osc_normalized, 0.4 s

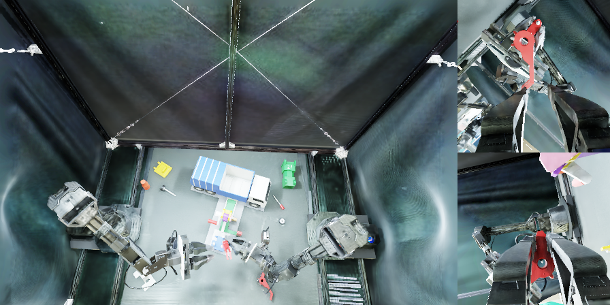R -51 -13 182, 56 83 -6, -17 5 -98, 11. L -111 42 245, 29 -92 -26, 77 6 64, 23. Camera -218 11 1257, 44 -2 -90, 3 -100 3

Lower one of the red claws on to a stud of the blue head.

[-0.004, 0.000, -0.004, 0.000, 0.000, 0.000, 1.00, 0.000, 0.001, -0.002, 0.000, 0.000, 0.000, 0.29]
